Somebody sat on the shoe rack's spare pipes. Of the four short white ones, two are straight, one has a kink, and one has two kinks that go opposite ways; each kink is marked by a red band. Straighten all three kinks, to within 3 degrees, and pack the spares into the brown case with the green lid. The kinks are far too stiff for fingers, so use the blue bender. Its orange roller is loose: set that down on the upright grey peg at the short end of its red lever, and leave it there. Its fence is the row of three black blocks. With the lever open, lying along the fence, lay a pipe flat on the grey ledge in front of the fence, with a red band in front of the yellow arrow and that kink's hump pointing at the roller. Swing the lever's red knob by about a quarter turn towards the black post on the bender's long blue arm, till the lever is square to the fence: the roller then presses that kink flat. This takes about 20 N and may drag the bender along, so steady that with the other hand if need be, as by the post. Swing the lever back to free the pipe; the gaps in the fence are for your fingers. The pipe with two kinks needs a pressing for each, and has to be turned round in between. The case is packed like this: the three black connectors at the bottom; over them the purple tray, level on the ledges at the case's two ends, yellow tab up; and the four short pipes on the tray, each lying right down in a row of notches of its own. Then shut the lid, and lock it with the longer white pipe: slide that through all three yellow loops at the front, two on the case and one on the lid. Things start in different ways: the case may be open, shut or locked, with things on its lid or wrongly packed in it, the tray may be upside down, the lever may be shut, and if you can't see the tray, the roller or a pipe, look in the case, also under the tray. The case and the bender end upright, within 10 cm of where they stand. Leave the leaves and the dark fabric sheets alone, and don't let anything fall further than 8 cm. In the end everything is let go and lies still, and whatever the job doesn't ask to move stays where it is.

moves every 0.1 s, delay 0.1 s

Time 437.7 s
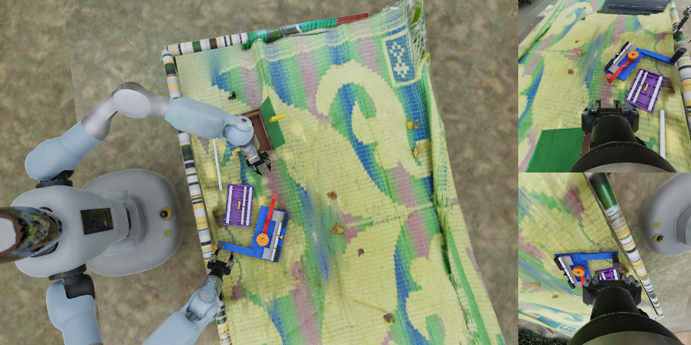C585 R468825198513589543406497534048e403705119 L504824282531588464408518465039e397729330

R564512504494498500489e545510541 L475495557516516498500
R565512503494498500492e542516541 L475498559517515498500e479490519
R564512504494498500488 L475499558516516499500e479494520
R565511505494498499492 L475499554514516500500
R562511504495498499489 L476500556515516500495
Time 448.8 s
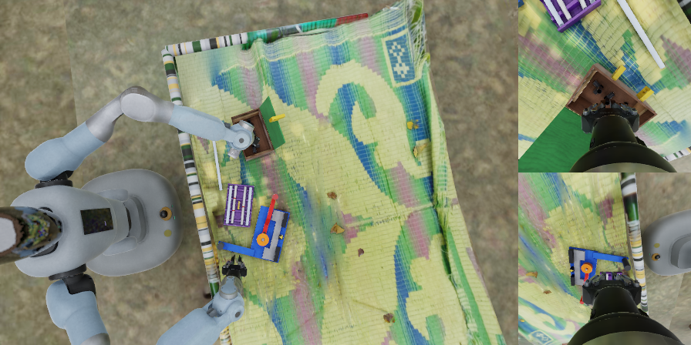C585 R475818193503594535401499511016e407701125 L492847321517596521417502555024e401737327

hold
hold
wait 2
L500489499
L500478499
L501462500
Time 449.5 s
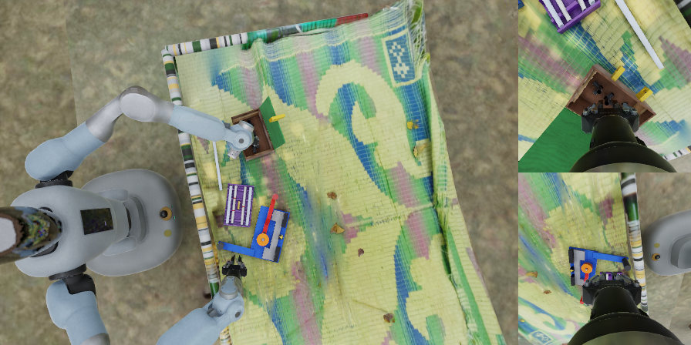C585 R475818193503594535401499511016e407701125 L491844320516596521417502556026e400735328

L501455501
L501460496498499500500
L500469490497498500500
L496486477495495502500
L493496464492493503500
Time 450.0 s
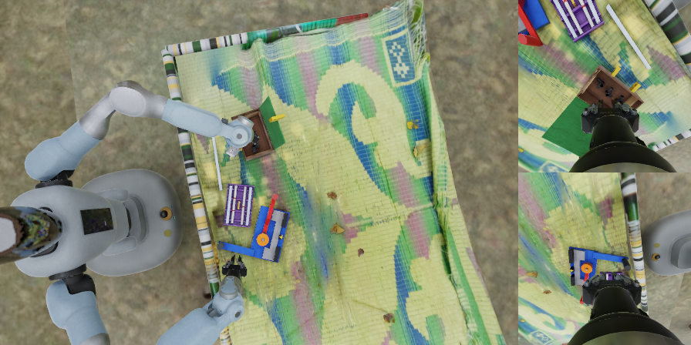C585 R475818193503594535401499511016e407701125 L490828313513598516414503551026e399729328

L491505450489492504500
L488509445487490505500
L487511441487490505500
L488510442487490505500
L487510441487490505500
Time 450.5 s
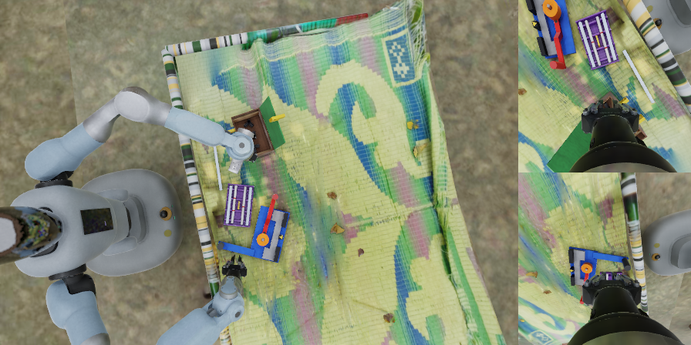C585 R475818193503594535401499511016e407701125 L485831288505600498407505536026e402733325

L487510441487490505500
L487511441486490505500
L487511440486490505500
L487510444487490505500
L487509445488491505500
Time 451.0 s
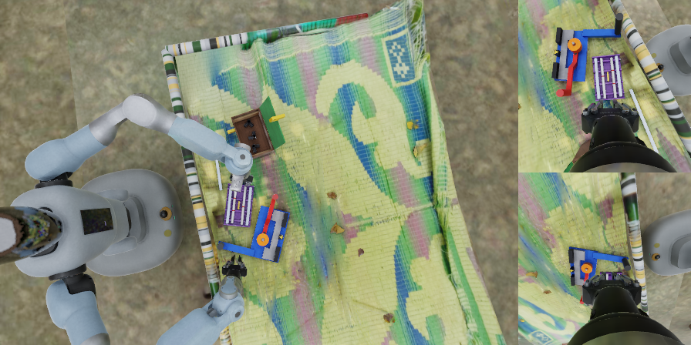C585 R475818193503594535401499511016e407701125 L479836258499597474401503516026e404740323

L490507460491494504496
L493505471494496503500e501518499
L498502487497497501500e500512501
L498501494
hold
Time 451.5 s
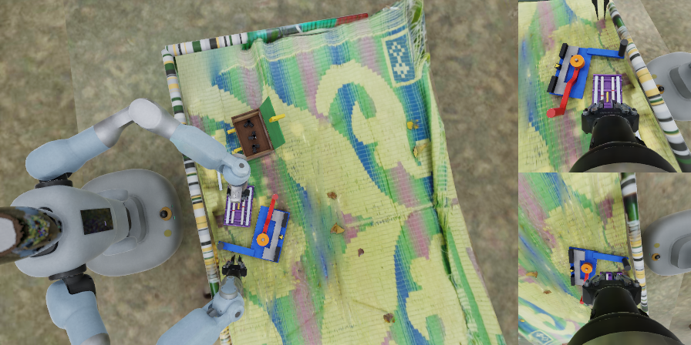C585 R475818193503594535401499511016e407701125 L476838246497594465400500509022e405747321

hold
hold
L499506497
L497514492
L495522488500501501500
L494525487
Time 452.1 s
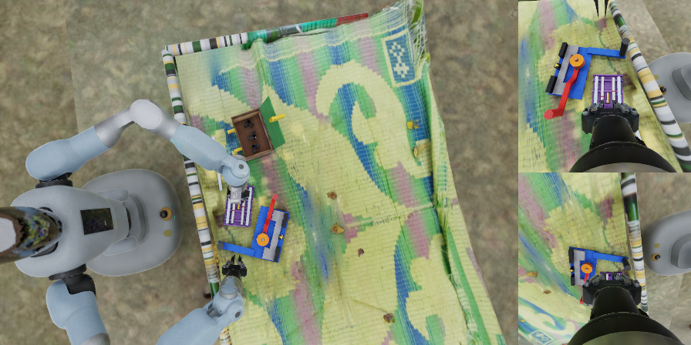C585 R475818193503594535401499511016e407701125 L475844243497593465400500509022e406750321

L497523493
L499519499
L500512501
L500508501
L501503500500501499477
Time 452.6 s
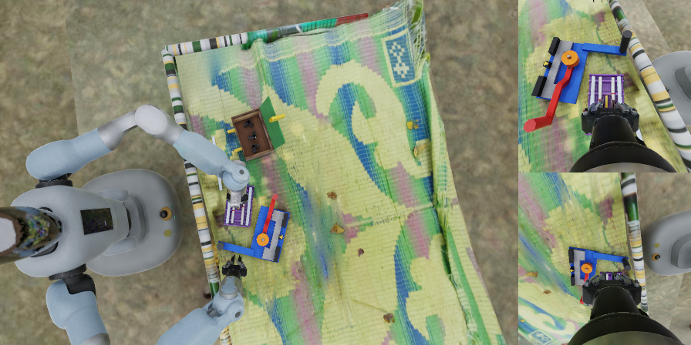C585 R475818193503594535401499511016e407701125 L474850241496593465400500509022e406753319

L501502501500501500477
L500501501501500500487
L500501501501500500495
L500501501501500500495
L500501501500500500495
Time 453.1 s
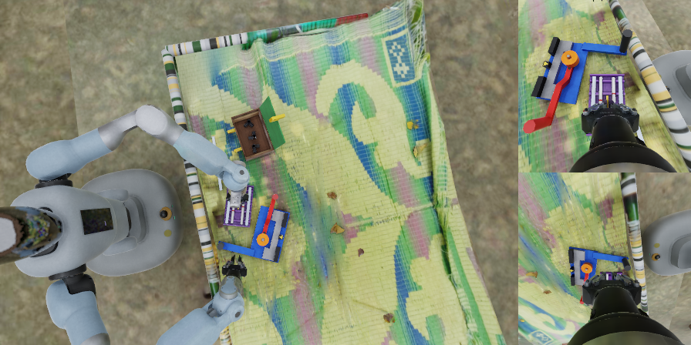C585 R475818193503594535401499511016e407701125 L475850241497594465400500510006e406753319

L500490501e498499503
L500479502
L503473508500499499495
L506473516501498499495
L508473534502495499495
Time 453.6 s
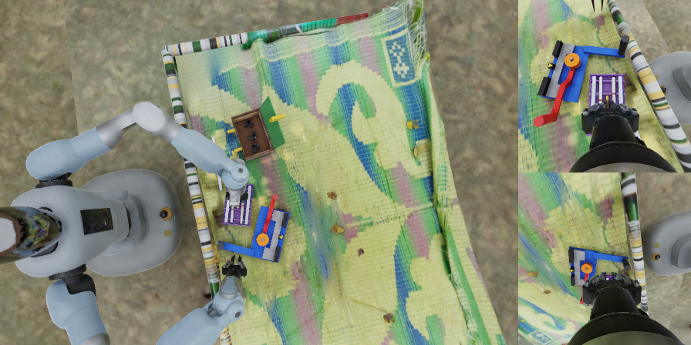C585 R475818193503594535401499511016e407701125 L475843245497594466400500508006e404750322

L511472545502493499495
L513472555502491498495
L513474557503491498495
L512478560503491499495
L514481560503491498495
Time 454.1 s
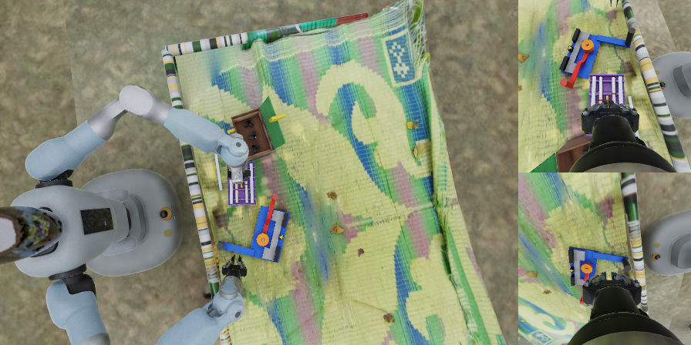C585 R475818193503594535401499511016e407701125 L480831270503595469400501494006e398743332

L515484563503490498495
L514486563503490498495
L514490564502490498495
L514493565502490498495
L514498563502490498495
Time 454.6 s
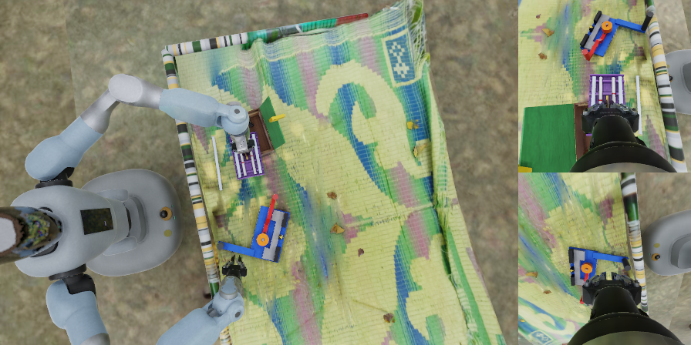C585 R475818193503594535401499511016e407701125 L487826301511596474403505478006e392741339

L513500560502491497495
L509502546502493498495
L506503534502494499495
L504501515
L502500506
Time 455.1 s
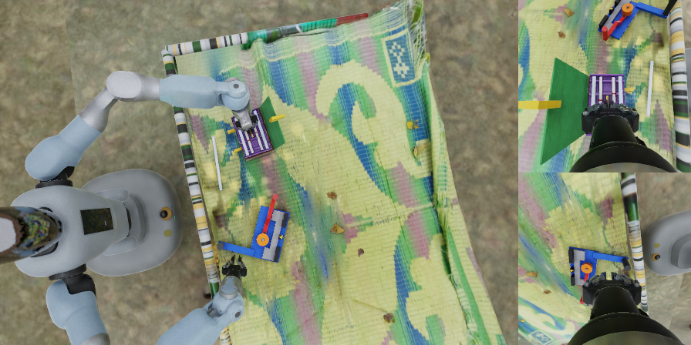C585 R475818193503594535401499511016e407701125 L491827321516596478406508467006e390741341

hold
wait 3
L502501500
L504504500
L503505500
L501506500
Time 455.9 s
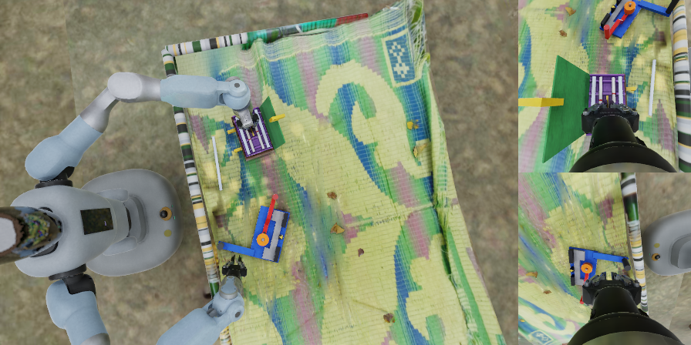C585 R475818193503594535401499511016e407701125 L492828321516596479406509467006e391742340

L500507500
L499506499
L498504497
L497502495
L497503496498500501495
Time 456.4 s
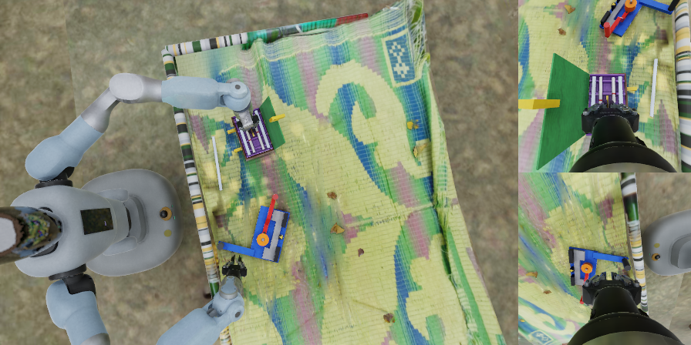C585 R475818193503594535401499511016e407701125 L492830320516596478406508468006e392744339

L498505498496500503495
L500506500494500504495
L501507501494499505495e515505485
L501506502496499504495e512502487
L501506502
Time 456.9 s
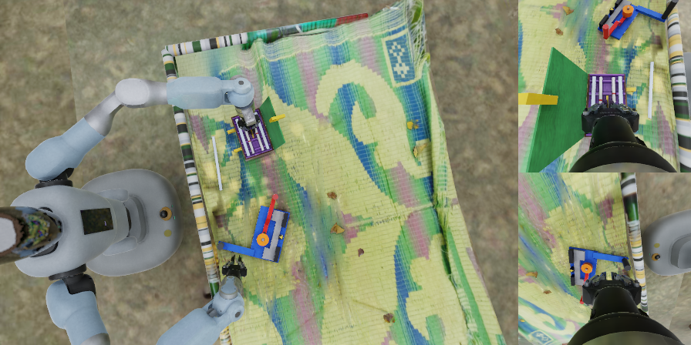C585 R475818193503594535401499511016e407701125 L492833320510595471406500467006e395746336

L500507502499499501495
L499506501
L499506500
L499506499
L499506499
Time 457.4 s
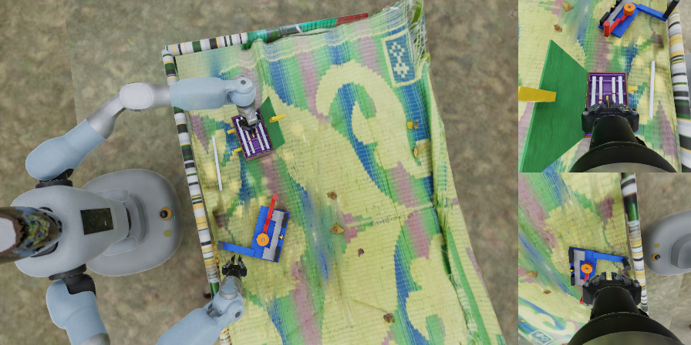C585 R475818193503594535401499511016e407701125 L492836321510595471406500467006e396747334

L500506500
L500506500
L500506500
L500504499
L500503499e502497498
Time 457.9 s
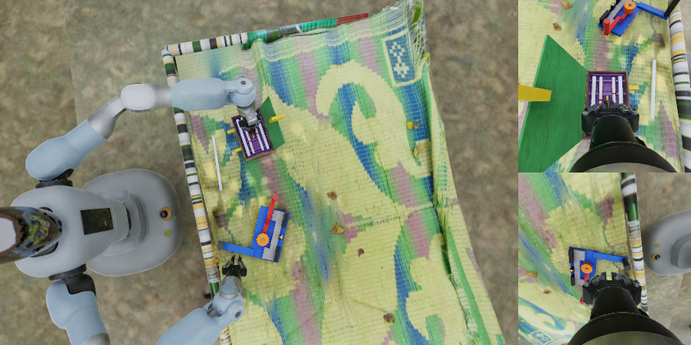C585 R475818193503594535401499511016e407701125 L492837321510595471406500467006e397748334

L499503499e502497498
L500500500
hold
hold
hold
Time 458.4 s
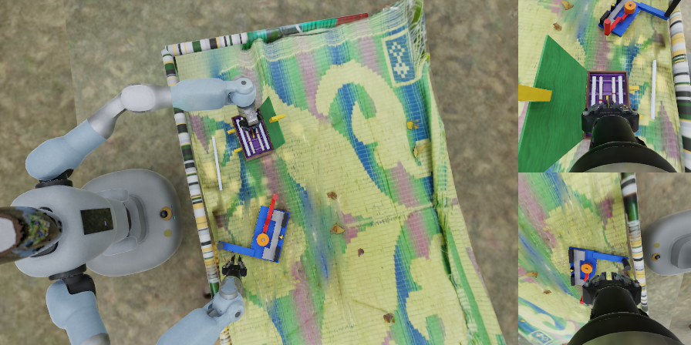C585 R475818193503594535401499511016e407701125 L492837321510595471406500466006e397747333

hold
L500500500500500500514
L500500500500500500513
L500500500500500500510
hold
hold
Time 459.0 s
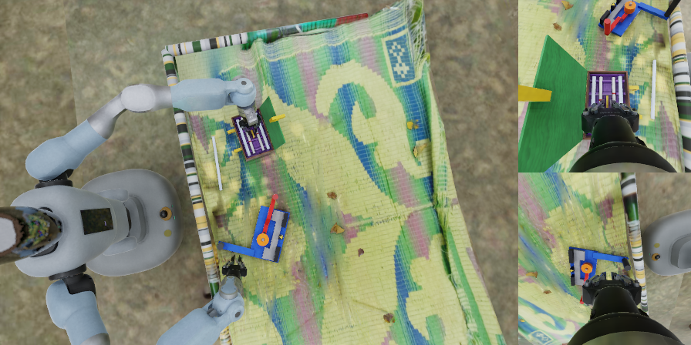C585 R475818193503594535401499511016e407701125 L492837321510595471406500466017e397746333

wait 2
L500487500
L500475500
L503459503501500498500
L505453506503500497500
L514446513510502492493
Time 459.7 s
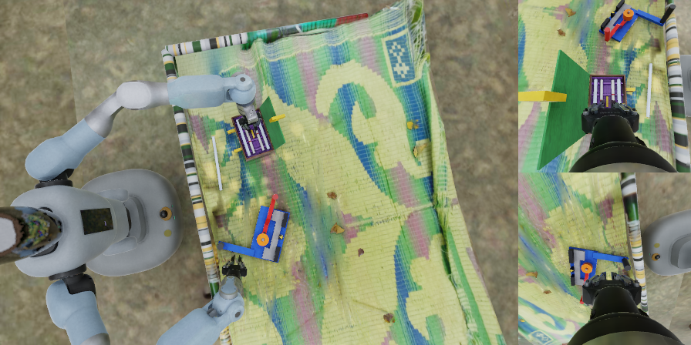C585 R475818193503594535401499511016e407701125 L493824322512595472406502466017e395739335

L521444519516503488493
L527446523519504485491
L529452525521504485495
L528467525522504486500
L528477524522504486500
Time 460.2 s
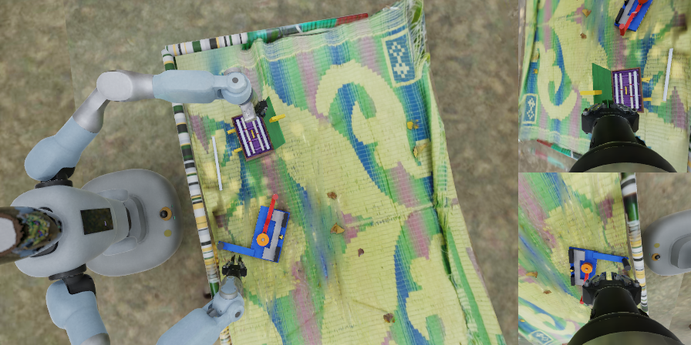C585 R475818193503594535401499511016e407701125 L508800335536593505409536478005e391725336

L519491517517503490500
L512498511512502493500
L505501506506501497500
L500502501
hold
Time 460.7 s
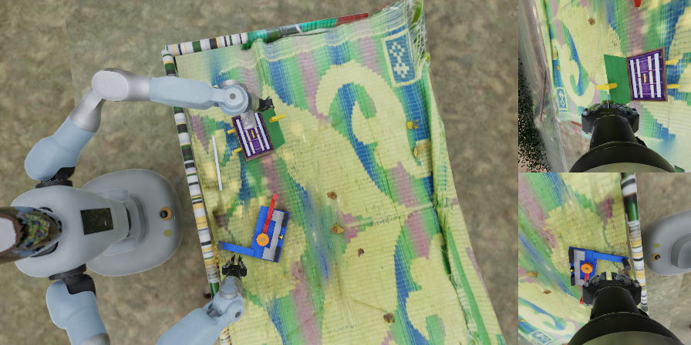C585 R475818193503594535401499511016e407701125 L514798340546586520414549489005e390723336

hold
L502506502
L506512503
L509519504
L510522504
L508520504
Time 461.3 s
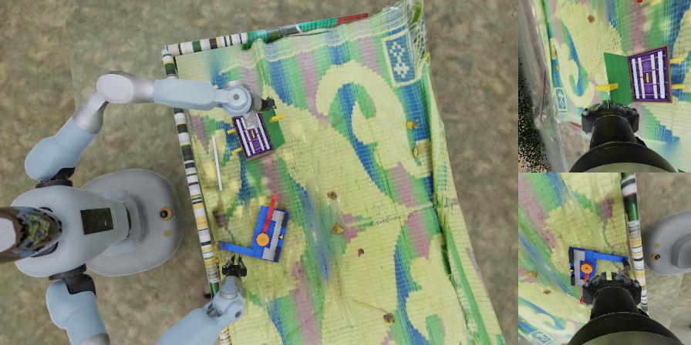C585 R475818193503594535401499511016e407701125 L517804341546586520413549489005e393726335

L506516503
L504508502
L502503500
L493500496499500501500
L485498493
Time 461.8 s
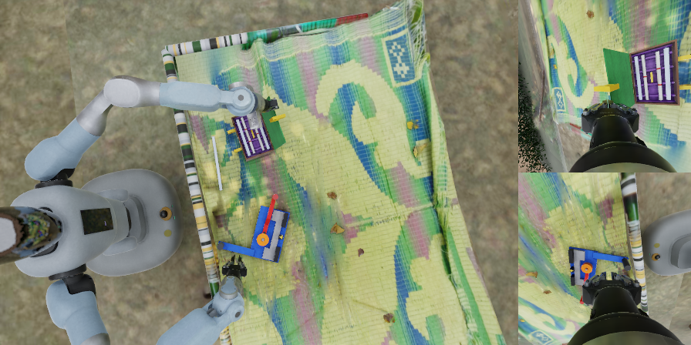C585 R475818193503594535401499511016e407701125 L518807342546586521414549489004e393727334

L478497490498500503500
L475497489499501503500
L473499488499501503500
L472501488e481498517
L472504488499501503500e482500516
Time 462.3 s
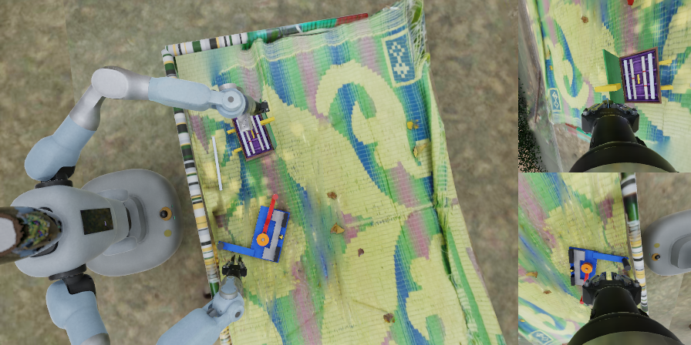C585 R475818193503594535401499511016e407701125 L507805338543588520412546488004e386724340

L472506487498501503500
L473508488
L473510489499500502500
L474513489499500503500
L475514489499501503500
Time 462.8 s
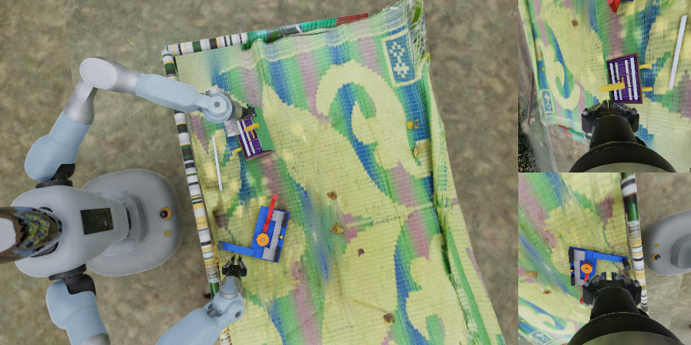C585 R475818193503594535401499511016e407701125 L492810333539590518410541487004e378724347

L476516490499501503500
L477518492
L479521492499500503500
L479524493498500504500
L482526494498500503500
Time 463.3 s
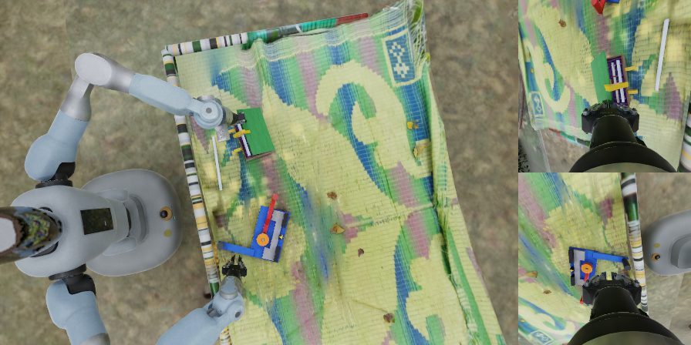C585 R475818193503594535401499511016e407701125 L483818329535592516408538487004e375726350

L485526496499500503500
L490519496
L494515498
L496514498499500501500
L494516498
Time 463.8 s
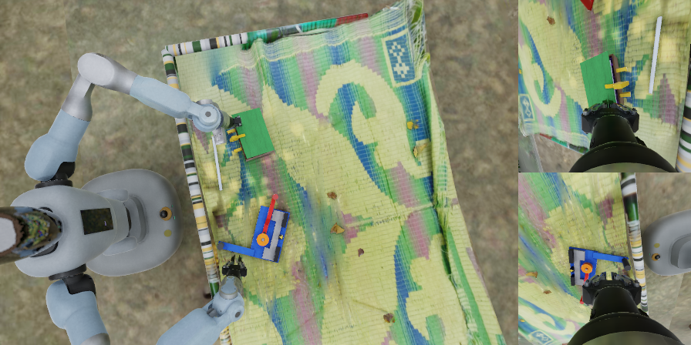C585 R475818193503594535401499511016e407701125 L479826328533593515407535487004e374729351

L495513499
L496508500e502497498
L497507500499499502500e504496497
L499506500
L500507500
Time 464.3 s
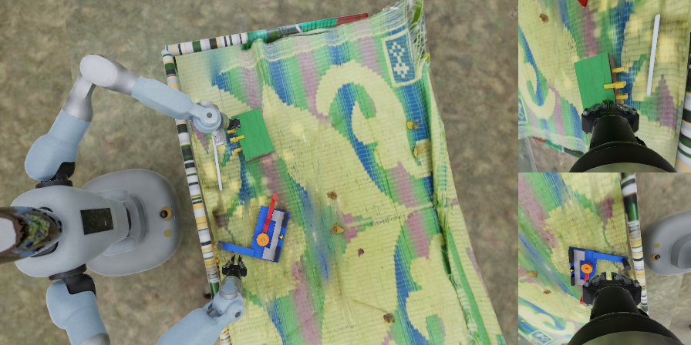C585 R475818193503594535401499511016e407701125 L478831328531594515407533486004e375729350

L498509499
L498508499
L499505499
L499503499e502497498
L499502499e502496498
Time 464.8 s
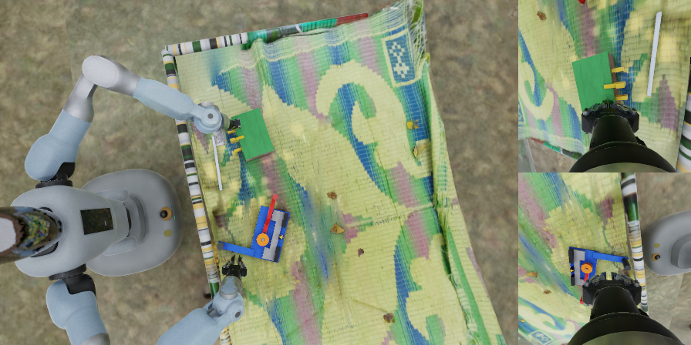C585 R475818193503594535401499511016e407701125 L478833328531594515407533486004e376730350

L499502500
L498502500
L498502500
L498502500
L498502500
L498502500
L499502500
L499502500
L499491500
L498481500
L496477497500500501500
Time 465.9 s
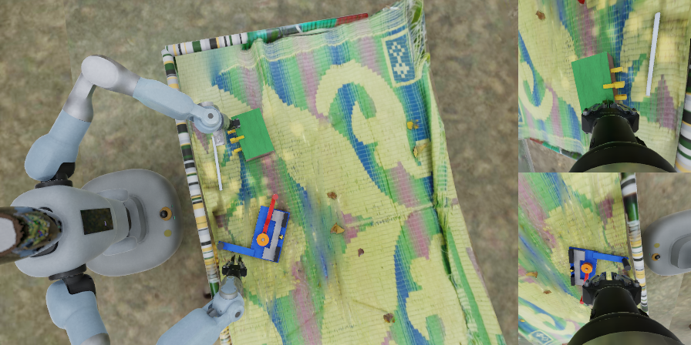C585 R475818193503594535401499511016e407701125 L477831328530594515406532486004e375728350

L492480494
L478492487499501503500
L467501481498501504500
L457509475497500506508
L453511471496501507508
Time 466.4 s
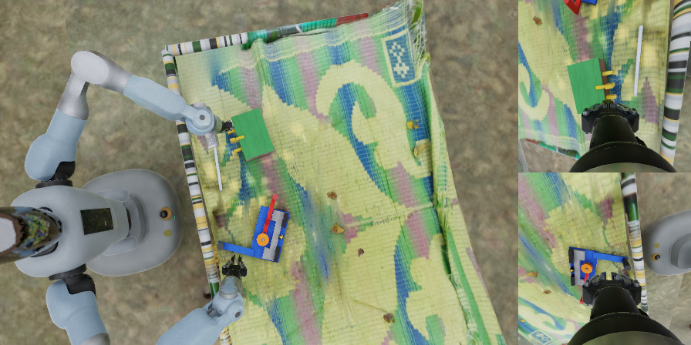C585 R475818193503594535401499511016e407701125 L462829320523597512404524485008e371725352

L455513468495501509514
L458515468495501510509
L472517472496501510509e511496493
L482517475496501510505e518495488
L497514484497500508500
